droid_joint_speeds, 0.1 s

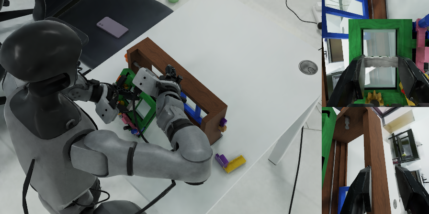R joints -83 -75 86 -34 32 17 -12, 321 -28 209, 65 66 -37, 58 -11 81, 32. L joints -70 62 -100 -56 -13 60 24, 232 20 104, 62 -57 -54, -57 13 -81, 42. Camera -168 -475 1054, 40 38 -84, 69 -72 0

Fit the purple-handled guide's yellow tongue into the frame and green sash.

[0.00, 0.00, 0.00, 0.00, 0.00, 0.00, 0.00, 0.59, 0.17, -0.29, -0.11, 0.01, 0.23, 0.39, 0.36, 1.00]
